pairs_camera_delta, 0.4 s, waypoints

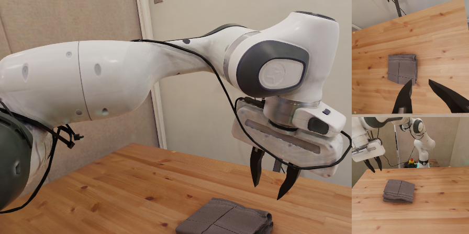R 200 144 542, -5 89 45, 73 34 -59, 50. Camera 500, -12 -96 -27

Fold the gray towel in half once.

done
